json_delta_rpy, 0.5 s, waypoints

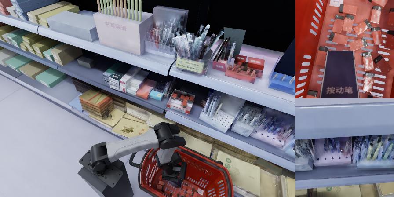R 341 -313 811, 76 -3 -65, -2 -100 2, 73. L 244 70 210, 10 -41 -91, -97 -25 0, 43. Camera -102 -9 1287, 57 37 -73, 53 -85 -1

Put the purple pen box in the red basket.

{"right": {"position": {"x": -0.1, "y": 0.0, "z": -0.2}}, "left": {"position": {"x": 1.9, "y": -2.1, "z": 1.8}, "rotation": {"roll": -0.5, "pitch": 0.1, "yaw": -0.1}, "grip": 0.92}}
